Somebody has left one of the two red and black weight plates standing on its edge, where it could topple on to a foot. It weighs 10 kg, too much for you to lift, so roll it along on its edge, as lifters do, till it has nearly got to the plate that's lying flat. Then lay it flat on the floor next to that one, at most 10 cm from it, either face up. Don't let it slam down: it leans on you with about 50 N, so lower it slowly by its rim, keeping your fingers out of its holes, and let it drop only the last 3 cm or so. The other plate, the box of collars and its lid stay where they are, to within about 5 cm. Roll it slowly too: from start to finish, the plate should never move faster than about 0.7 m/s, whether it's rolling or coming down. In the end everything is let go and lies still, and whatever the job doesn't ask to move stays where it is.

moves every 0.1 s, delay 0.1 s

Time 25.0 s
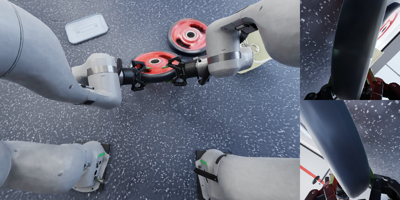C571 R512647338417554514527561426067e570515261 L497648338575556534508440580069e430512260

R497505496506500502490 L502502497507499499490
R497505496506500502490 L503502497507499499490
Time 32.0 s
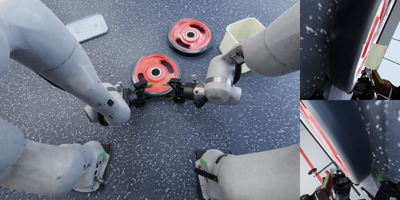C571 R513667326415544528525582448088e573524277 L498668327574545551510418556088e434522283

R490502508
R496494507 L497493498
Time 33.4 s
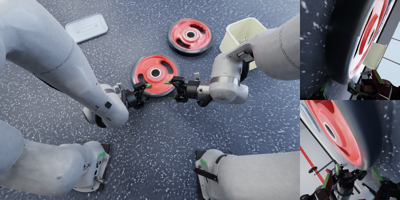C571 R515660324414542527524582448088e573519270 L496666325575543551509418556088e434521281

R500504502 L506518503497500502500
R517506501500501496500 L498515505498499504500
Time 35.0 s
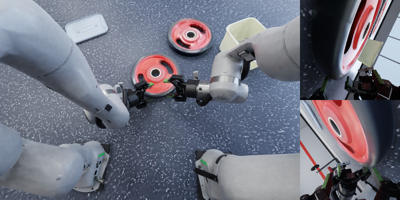C571 R512657325413541527523583449087e572518267 L501664324577540550507418557088e434520279

R502504500 L498507503
R501503500 L498507503
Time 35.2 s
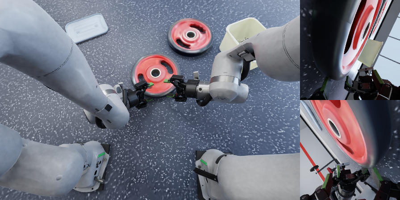C571 R513658325413542527524583449087e572518268 L501664324577540550507418557088e434520279

R501502500 L498507503
L498507503
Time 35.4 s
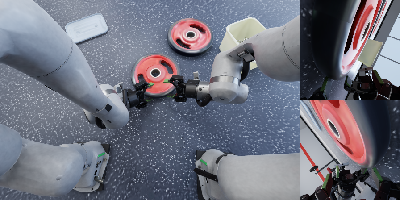C571 R513658325413542527524583449087e572518268 L501664324577540550507418557088e434520279

L498507503
L498507503
L498507503
R505497498 L494506497
R510493496 L491505491
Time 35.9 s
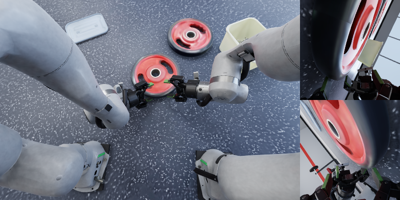C571 R513658325413542527524583449087e572518268 L501663324577540550507418557088e434520279

R515487493 L484500485
R517482493 L480495482
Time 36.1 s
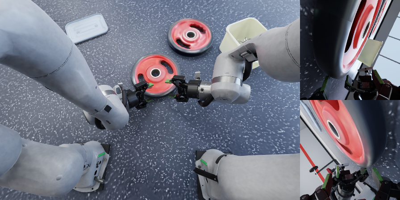C571 R516657324414542528524583449087e573517266 L500663323577540550507418556088e434519277

R516478494 L480484486
R514475495 L482476488
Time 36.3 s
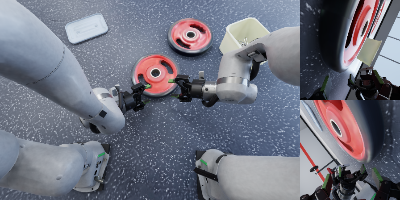C571 R519653323414542528524583449087e573515261 L497660320577540550506417556088e433517271

R510473496 L484469492
R508472497 L487465494
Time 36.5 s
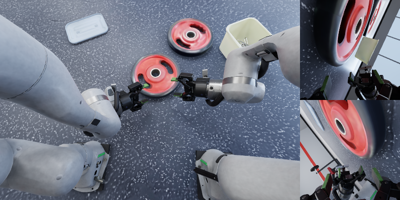C571 R522648323414542528524583449087e573513254 L494653318577540550506417556088e431513259

R506477498 L491470497
R505481498 L491475498
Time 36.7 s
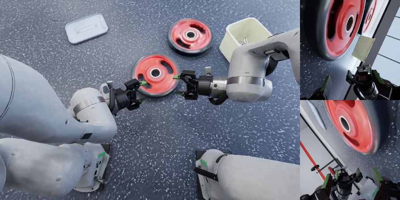C571 R523643323414542528524583449087e572511247 L493644318577540550506417556088e428510244

R502490497 L492492499e466499496
R501496498 L492502499e481500507
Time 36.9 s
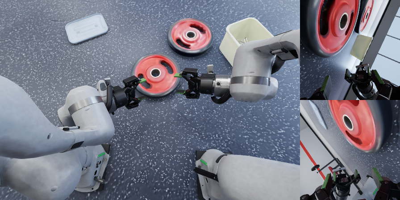C571 R524640323414542528524583449087e571510243 L493639318577540550507418556088e422510237

R500500498 L493506499
L494507500e507500499
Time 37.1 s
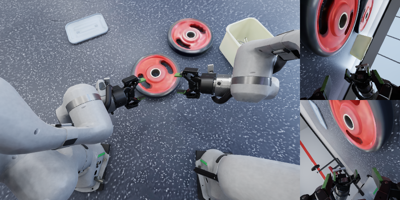C571 R524639323414542528524583449087e571510242 L492639318577540550506418557088e417510238

L494507499e509500498
L494507500
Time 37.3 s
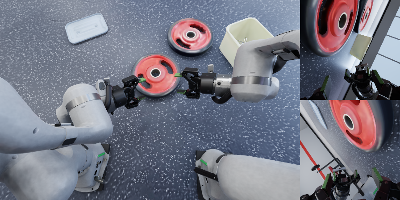C571 R524639323414542528524583449087e571510242 L492639318577540550507418556088e416510238

L494507500e506500500
L496506499e508500499
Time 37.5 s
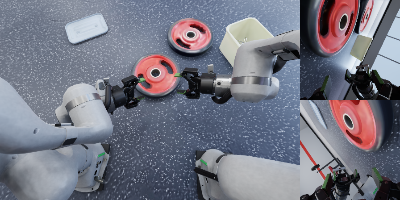C571 R524639322413542527524583449087e571510242 L492639318576541550507418557088e417510238

L498504500e509500497
L498502500e508500497
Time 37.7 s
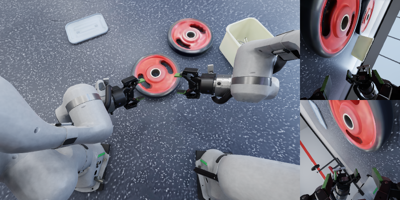C571 R524639322413542527524583449087e571510242 L491640317576542550508418557088e417510238

hold
Le504500498
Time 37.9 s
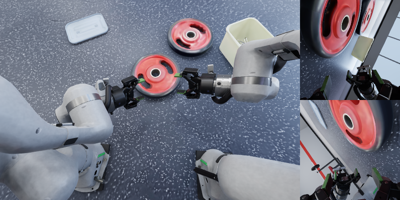C571 R524639322413542527524583449087e571510242 L491640318576542550508418557088e417510239

Le508500495
Le511500493
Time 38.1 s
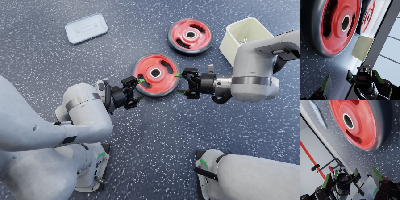C571 R524639322413542527524583449087e571510242 L491640317576542550508418557088e416510239

Le510500494
Le510500494
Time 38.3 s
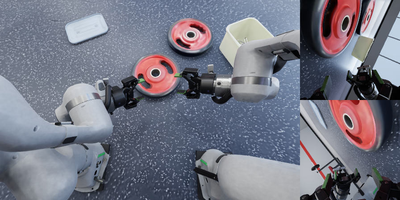C571 R524639322413542527524583449087e571510242 L491640318576542550508418557088e416510239

Le510500494
Le510500494
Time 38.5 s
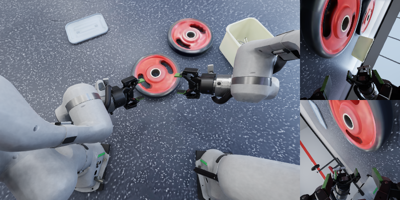C571 R524639322413542527524583449087e571510242 L491640318576542550508418557088e416510239

Le510500494
Le511500494
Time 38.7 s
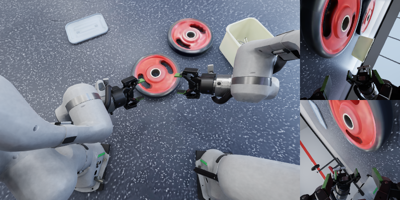C571 R524639322413542527524583449087e571510242 L491640317576542550508418557088e416510239

Le511500494
Le511500494
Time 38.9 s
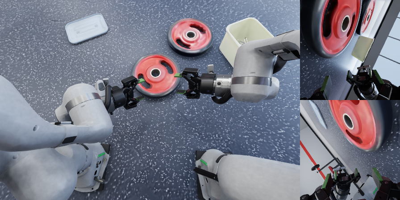C571 R524639322413542527524583449087e571510242 L491640317576542550508418557088e416510239

Le511500494
Le511500494
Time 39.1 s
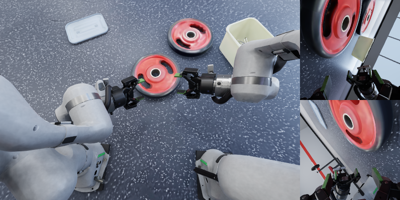C571 R524639322413542527524583449087e571510242 L491640317576542550508418557088e416510239

Le511500494
Le511500494
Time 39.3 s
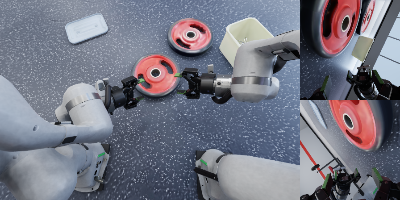C571 R524639322413542527524583449087e571510242 L491640317576542550508418557088e416510239

Le511500494
Le511500494
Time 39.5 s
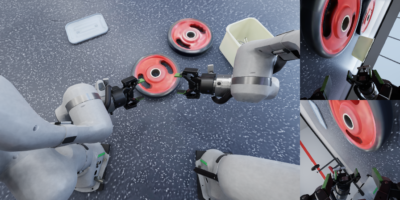C571 R524639322413542527524583449087e571510242 L491640317576542550508418557088e416510239

Le511500493
Le511500493
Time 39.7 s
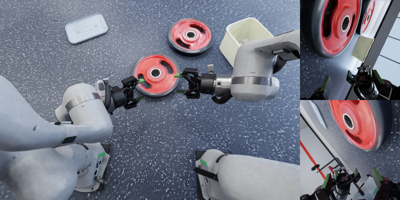C571 R524639322413542527524583449087e571510242 L491640317576542550508418557088e416510239

done
